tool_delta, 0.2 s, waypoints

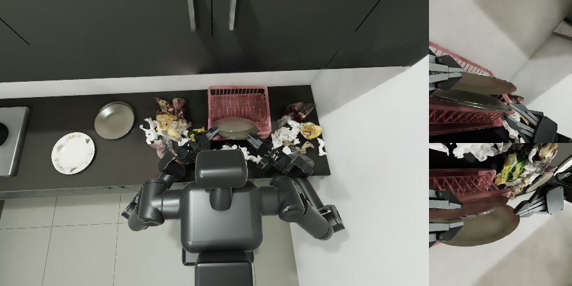R 189 1082 376, -72 12 69, 30 -84 45, 22. L 5 1043 403, 72 15 68, 35 76 -54, 2. Camera 1238, 0 95 30, 100 0 0

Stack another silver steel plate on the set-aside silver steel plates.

R491501486500500498499 L510422492503500476498
